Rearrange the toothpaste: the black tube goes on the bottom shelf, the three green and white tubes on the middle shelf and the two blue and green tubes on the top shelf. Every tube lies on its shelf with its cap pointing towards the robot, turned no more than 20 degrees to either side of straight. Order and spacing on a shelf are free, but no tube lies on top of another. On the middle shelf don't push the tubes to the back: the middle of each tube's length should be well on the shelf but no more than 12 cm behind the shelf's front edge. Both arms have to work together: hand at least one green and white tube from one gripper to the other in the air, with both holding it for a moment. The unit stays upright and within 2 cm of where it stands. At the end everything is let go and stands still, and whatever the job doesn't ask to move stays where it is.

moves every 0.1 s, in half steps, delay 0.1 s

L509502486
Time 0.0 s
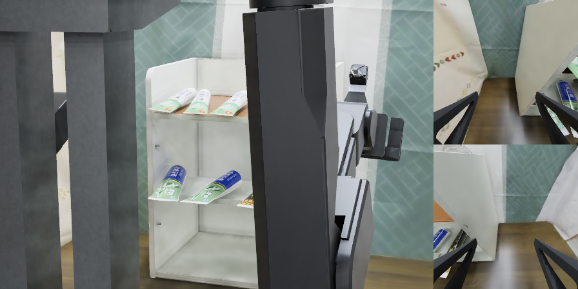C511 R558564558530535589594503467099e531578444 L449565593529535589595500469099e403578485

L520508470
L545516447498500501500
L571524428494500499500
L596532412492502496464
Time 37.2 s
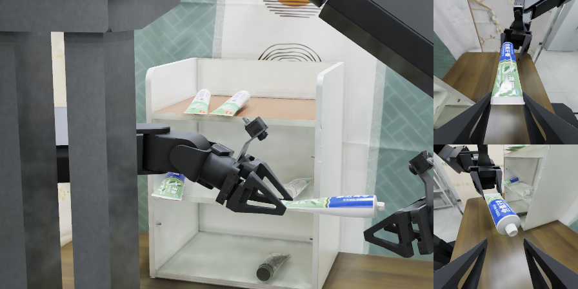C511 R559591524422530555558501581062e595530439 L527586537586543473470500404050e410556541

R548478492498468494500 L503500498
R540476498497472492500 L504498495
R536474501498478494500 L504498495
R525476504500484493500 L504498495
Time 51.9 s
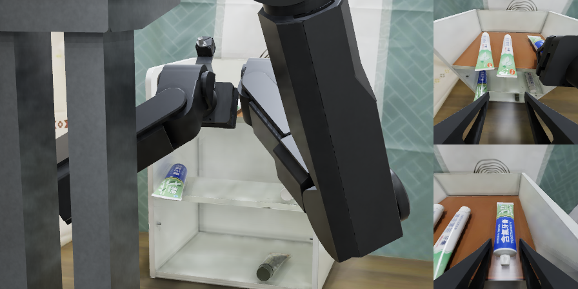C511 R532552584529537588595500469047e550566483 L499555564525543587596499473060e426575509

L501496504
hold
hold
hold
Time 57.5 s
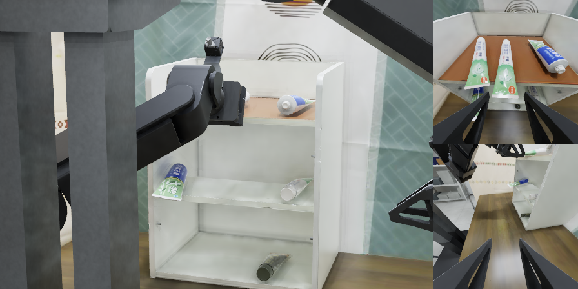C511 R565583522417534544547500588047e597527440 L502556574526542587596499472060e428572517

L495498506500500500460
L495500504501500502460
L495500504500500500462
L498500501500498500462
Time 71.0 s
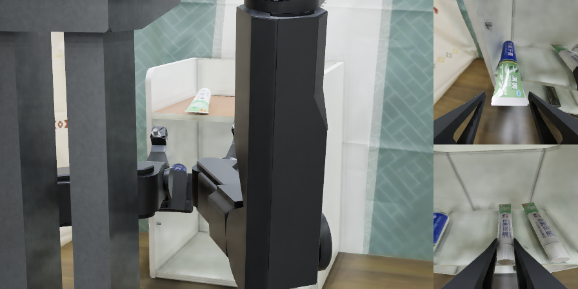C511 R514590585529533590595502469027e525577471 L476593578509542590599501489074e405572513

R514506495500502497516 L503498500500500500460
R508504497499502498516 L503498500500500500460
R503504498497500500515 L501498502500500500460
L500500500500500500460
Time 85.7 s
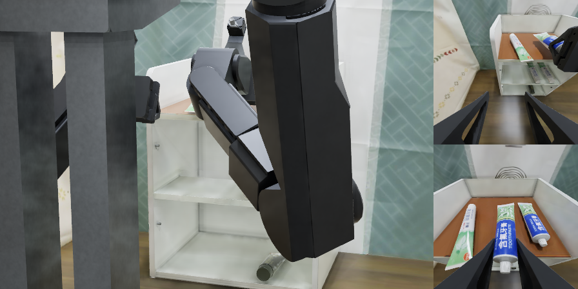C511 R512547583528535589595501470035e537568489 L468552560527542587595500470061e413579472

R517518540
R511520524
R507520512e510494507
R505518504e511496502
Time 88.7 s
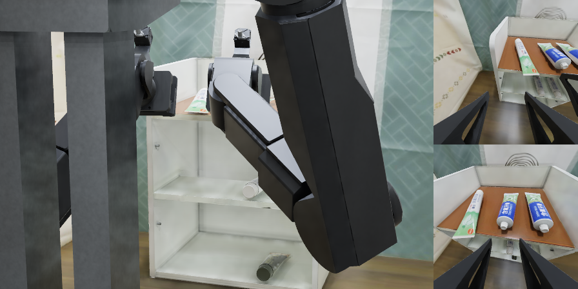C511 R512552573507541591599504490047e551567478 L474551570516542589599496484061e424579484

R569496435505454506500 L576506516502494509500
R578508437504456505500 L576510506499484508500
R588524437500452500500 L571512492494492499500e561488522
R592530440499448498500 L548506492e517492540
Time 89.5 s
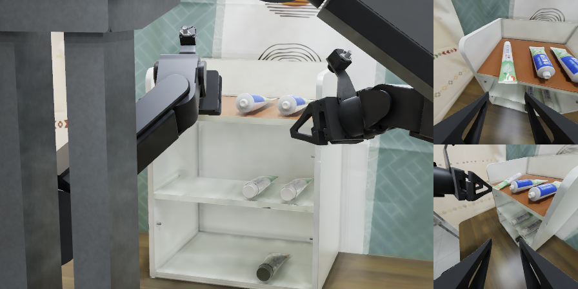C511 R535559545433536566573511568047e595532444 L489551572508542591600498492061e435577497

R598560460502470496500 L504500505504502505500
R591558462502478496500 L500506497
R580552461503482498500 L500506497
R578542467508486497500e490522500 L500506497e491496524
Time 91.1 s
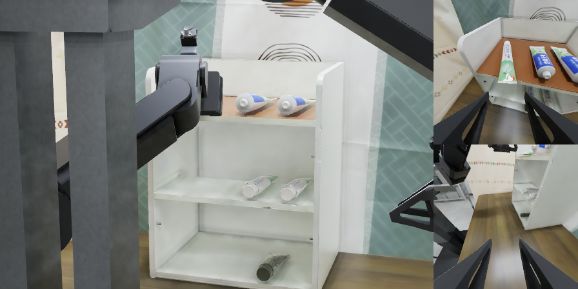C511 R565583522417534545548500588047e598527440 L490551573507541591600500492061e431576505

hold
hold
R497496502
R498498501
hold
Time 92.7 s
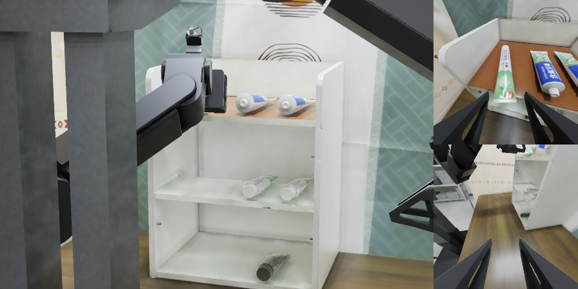C511 R565583522417534545548500588047e598527440 L492552582508541591600499491061e431573513

L497512512
L501508502
hold
hold
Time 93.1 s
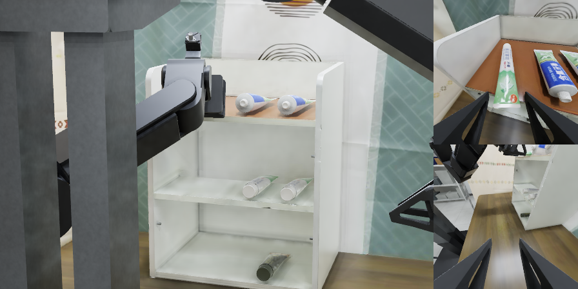C511 R565583522417534545548500588047e598527440 L491554585507542591600500492061e429572516

hold
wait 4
L500500500500500500460
L500500500500500500460
L500500500500500500460
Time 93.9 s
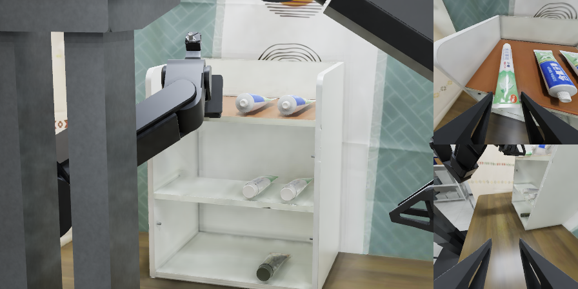C511 R565583522417534545548500588047e598527440 L491554585507541591600499492048e429572516

L500500500500500500461
L500500500500500500462
L500500500500500500462
hold
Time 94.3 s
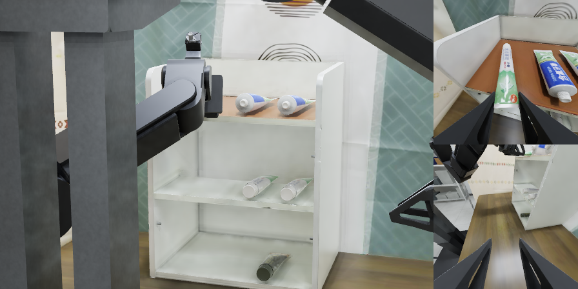C511 R565583522417534545548500588047e598527440 L491554585507541591600499492039e429572516

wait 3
R502504503500494500500 L500496500
R505506506500488503500 L500490500
R510502513501486504500 L498482494
R514502519504484505500 L497476490500496500490
R511506512504484505500 L495476464506488498490
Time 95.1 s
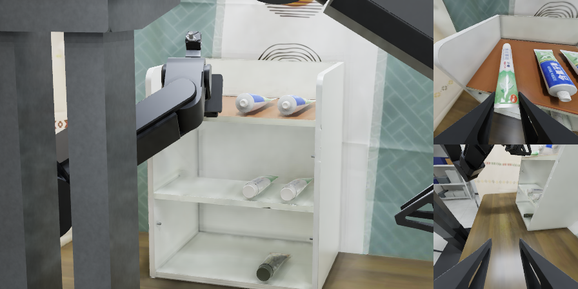C511 R567584521413533537539500592047e598526445 L490554584506542590600501493039e430572516

R513506510502486503500 L499476438511484494490
R509504508501492502511 L517492408507492490490
R504500509500498500511 L521500400508496491490
R499498508501500502507 L516500401510500493490
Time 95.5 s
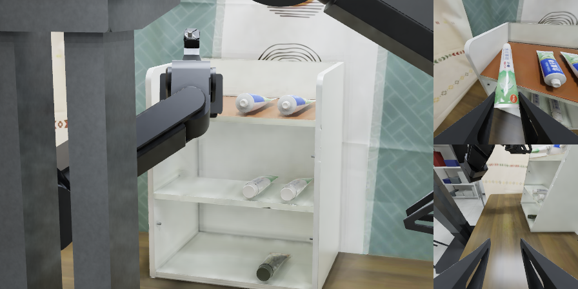C511 R569585521410531529531500595054e599524451 L489551573497535594600502503039e432575507

R497496510 L520502399507506492490
R498498511 L524504398508514494490
R498498511 L525508399507518492490
R499498508 L526514404508526494490
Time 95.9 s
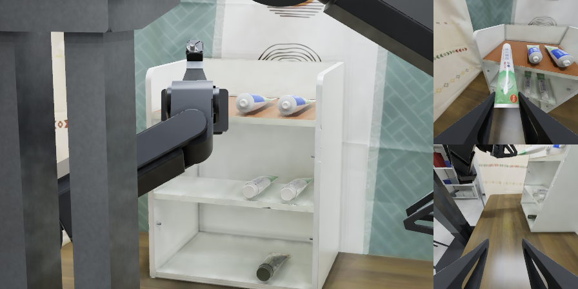C511 R569585521409530529531501595057e599524451 L491554557501530595600500499039e432578493

R498498504e503490508 L525524409508532497490e448504501
Re505490506 L529536421504542499490e438498541
R506500498 L538532430506550501490
R506500498 L544526448506558501490
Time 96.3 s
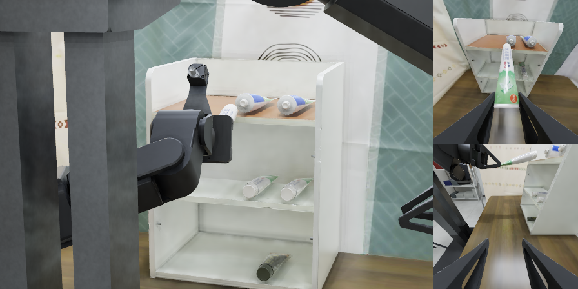C511 R568585522409529529530500595057e599524453 L499562537527527592596498472039e422578494

R504498499 L549524462503564498490
L551520478506570498490
L553520484506574501490e454446626
L550516493504574502490e448440608
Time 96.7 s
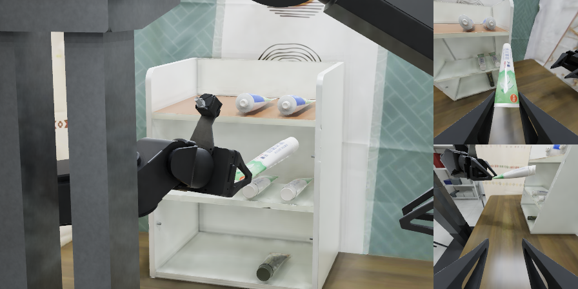C511 R568585522409529529530500595057e599524453 L510572528567530568572498430039e413571517

L545518507501568502490
L545516524507566502490
L543520535506562505490
L535532541507556510490
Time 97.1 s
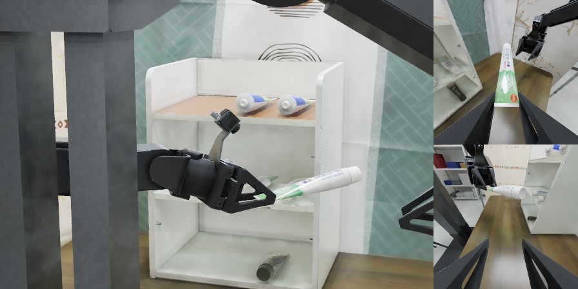C511 R568585522409529529530500595057e599524453 L520579523592533522524496403039e405558538

L533534548509552508490
L528532551507548510490
L525534554508544511490e547438557
L524518552509534508490e545452541
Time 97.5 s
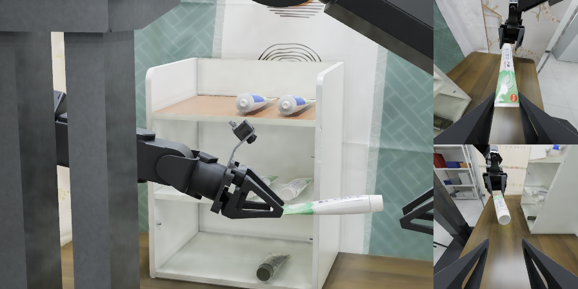C511 R568585522409529529531500595057e599524453 L524584528592538488488497401039e408545552

L530506540505524504490
L526494518503514500490
L522492506
L516492491
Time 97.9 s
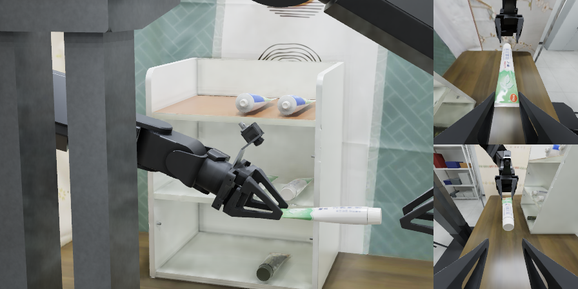C511 R568585522409529529531500595057e599524453 L526588536586543473471500404039e414537558

L515490487
L515488487
L515488487
L514490489
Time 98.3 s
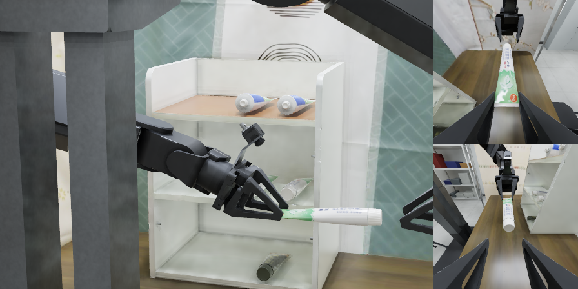C511 R568585522409529529531500595057e599524453 L526588536586543473470500404039e414537558

L508492494
L504496499
hold
hold
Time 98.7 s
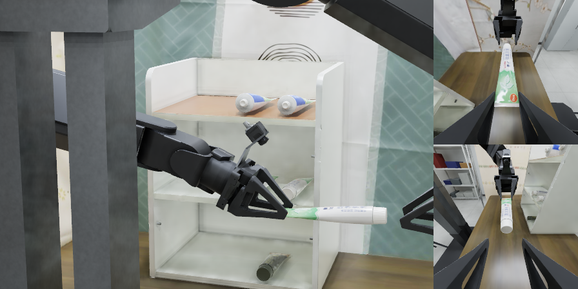C511 R568585522409529529531500595057e599524453 L528587535586543473470500405039e415537558

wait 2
Le488524484
Le479546465
L503500500498496497490e476564451
L496508495e479564448
L497504502e483564443
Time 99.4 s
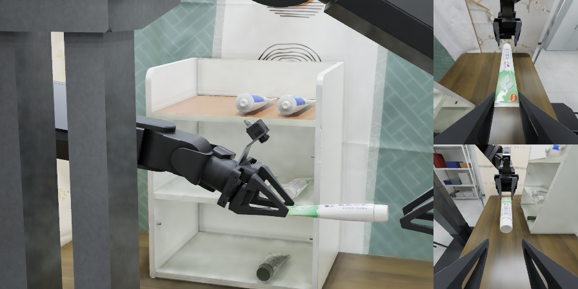C511 R568585522409529529531500595057e600524453 L528587535586542472469500405039e413544553

L499498508e485566436
L498502507e489568431
L494508502e494570425
L494508505e499568421
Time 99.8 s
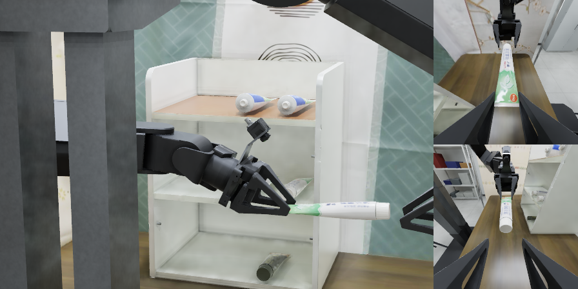C511 R568585522409529529531500595057e600524453 L529586535586542472469501405039e412553544

L493506508e505564419
L495506506e511562417
L492508503e517558415
L492508503e523556413
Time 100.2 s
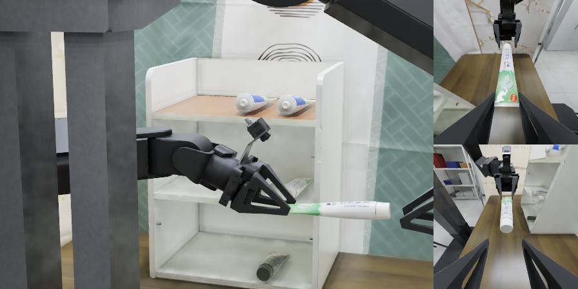C511 R568585522409529529531500595057e600524453 L529586535587542472469501405039e413562534

L492508503e521544427
L492508503
L490510500
L492510499
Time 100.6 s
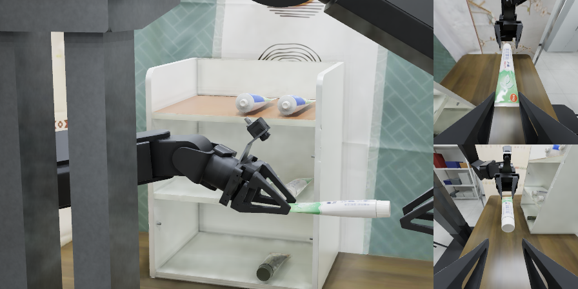C511 R568585522409529529531500595057e600524453 L528586536587541473470501405039e415568525

L496506498
hold
hold
hold
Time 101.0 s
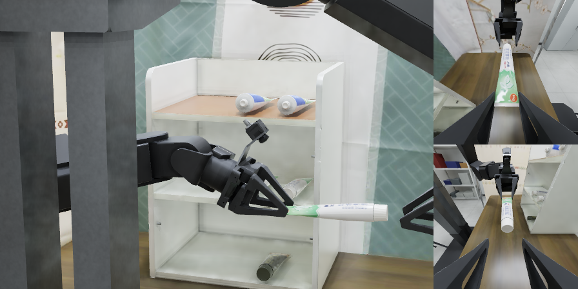C511 R568585522409529529531500595057e600524453 L528586536587542473470501405039e416569523

hold
hold
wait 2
R492500503
R484500509
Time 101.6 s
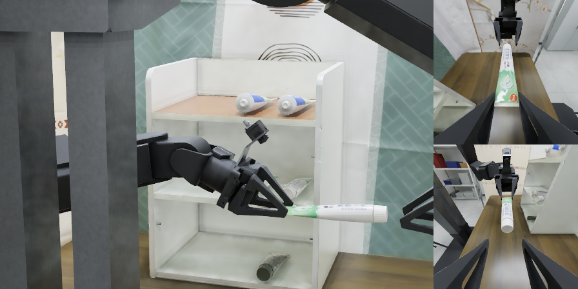C511 R568585522409530529531500595057e600524453 L528587536586542473470501405039e416569523

R468498514499500498500
R454498522
R441496518
R427506512500498507500
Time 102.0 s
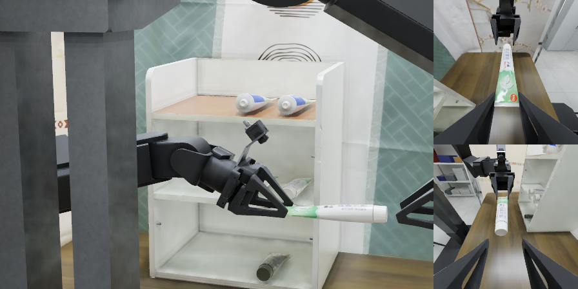C511 R567584526412534532534499594057e599524453 L528587535586542473470501405039e416569523

R430510507500496507500
R444506504501496504500
R464504502e495508504
R472504496499498506500e498502504
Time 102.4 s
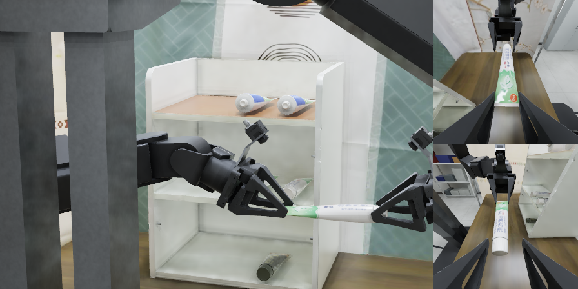C511 R558584528411533532534499594057e597528453 L528587535586542473470501405039e416569523

R483512490
R486502498
R488500501
R488500501
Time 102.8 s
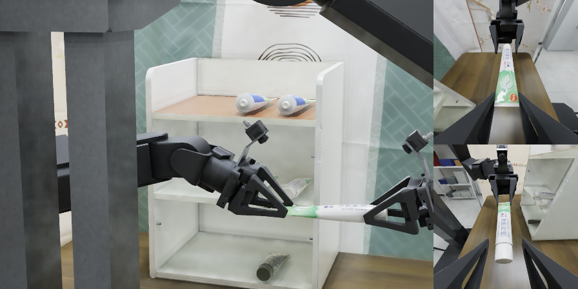C511 R556585527411532531533501594057e597528453 L528587535586542473470501405039e416569523

R493500500501498502460
R494500499501498502460
R497502500500498500460
R497502500500500500474
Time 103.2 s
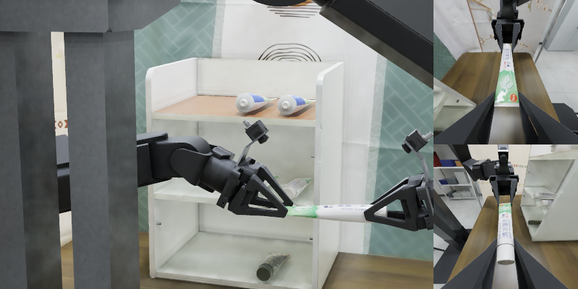C511 R556585527410532531533501595027e597528453 L528587536586542473470501405039e416569523

R498502501500500500474
R497500500500500500474
hold
hold
hold
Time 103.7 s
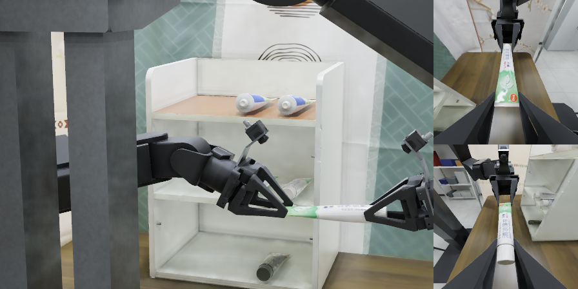C511 R556585527410532531532501595027e597528453 L528587536586543473470501405039e416569523

hold
L500500500500500500522
L500500500500500500522
L500500500500500500520
hold
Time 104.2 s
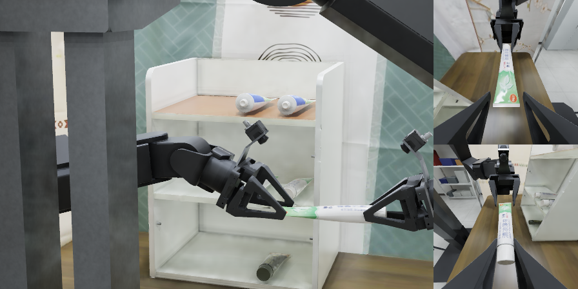C511 R555585527410532530532501595027e597528453 L528587535586543473469501405057e416569523

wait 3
R503500500 L492500503
R504500499 L484500505
R506502498 L468502511
R510502497 L455500516
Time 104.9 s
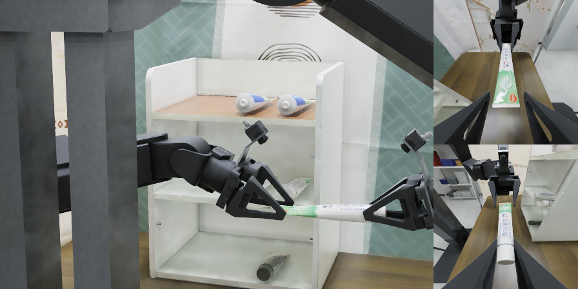C511 R555585527410531530532501595027e597528453 L527587535586542472469500405058e415570522

R497500500499504498490 L435496530501486502500
R481498501499508498490 L429490535501474502500
R450490512501520502490 L426472527501462502500
R423494520500530503490 L426458527503454500500
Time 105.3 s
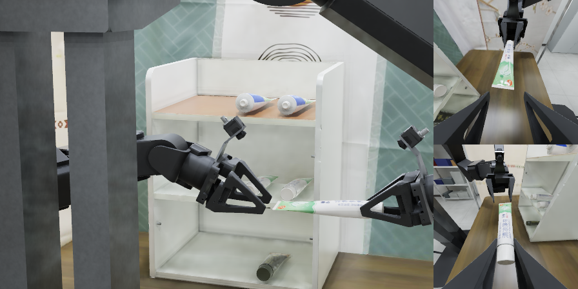C511 R554584530413532536539500592027e596530450 L518585540589543482481499402058e407571517

R394492528501538504490 L417438529505444496500
R377488536504544505490e457560452 L411434534504436499500
R362482542505550506490 L405428533504432499500
R348476547505554506490 L407422532506428498500
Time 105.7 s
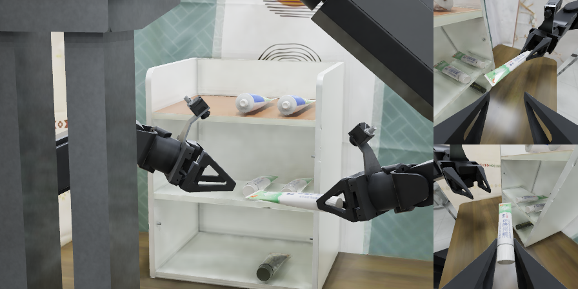C511 R538584540432534565569499573027e588541441 L502577547587545521524499403058e398575497

R347472558507558510490 L414414529505426494500
R350470566510562510490 L422412523504428489500
R375480573507568510490 L423420527505432494500
R378494570504566512490 L425428526504436495500
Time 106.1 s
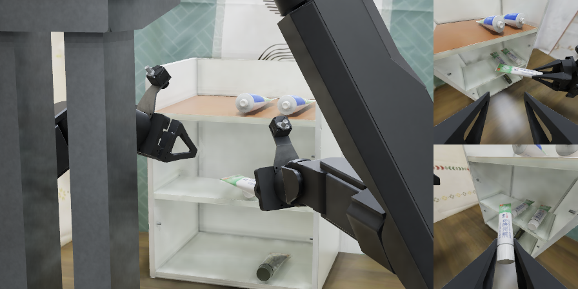C511 R516582555471531591595496531027e561565441 L484565554564544563570501429058e403577475

R401512565499564508490 L435436523504442495500
R420528564496560508490 L444446519501450494500e552504489
R448546554492550503490 L460462512499464496500e522504513
R461546549491540502490 L480466507504480499500
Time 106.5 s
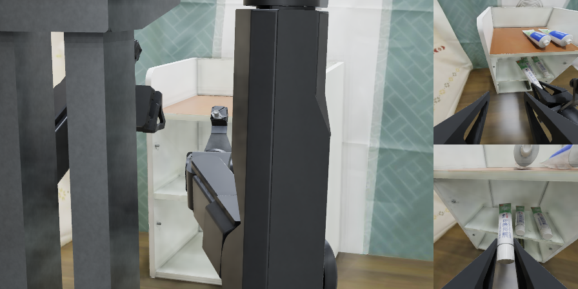C511 R501581568515528595599501484026e521579452 L470555559533544583593499463058e416578466

R482532533494522499490 L489476508506490501500
R495512526499508498490e510496547 L499484506e481504534
R505502514e534500532 L502490503e476504535
R502494513503494490490 L504490505507504502500
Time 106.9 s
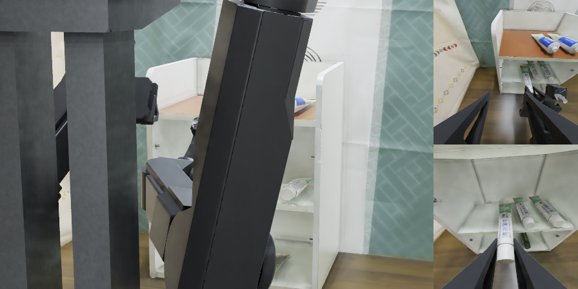C511 R497586573530532590594504467026e507579459 L468552559527544586596498471058e417578468

R501500504501496494490 L498498504
R500502503499498496490 L497498502
R501504502499498496490
R500502503501498494490 L497500502
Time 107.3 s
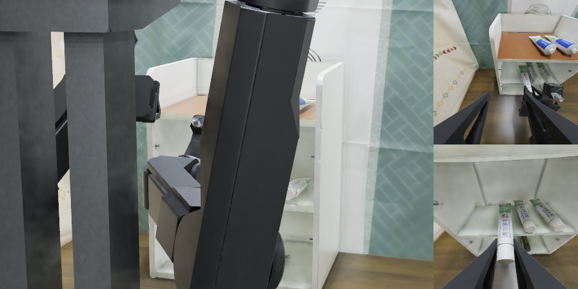C511 R497585573530531590595503468026e510579461 L468552560528542586595499470058e415579470

R502502503
R504500505
R502496503
R501496502
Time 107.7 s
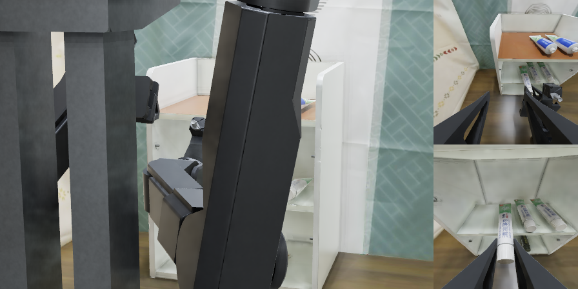C511 R497586574529531590595501469026e511579461 L468552560528542586595500470058e415579471

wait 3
R503500508
R505500516498500501490
R510500530e528494541
R515500541e535492554
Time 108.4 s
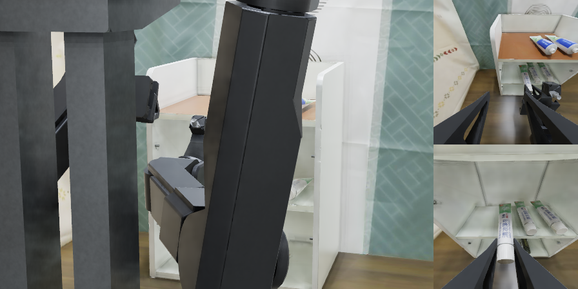C511 R497586575529530591595500469026e511579462 L468552560528542586595500470058e415579471

R517502550498498497490
R516510548
R512520540494502502490
R515522537495502504490e516488545
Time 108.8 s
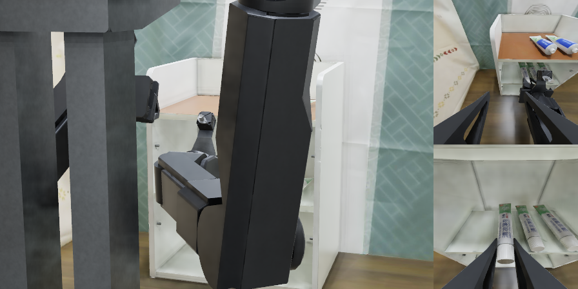C511 R501586584529531590595499469026e517577473 L468552560528542586595500470058e415579471

R508522524e519490536
R497514517
R501520502
R499524496
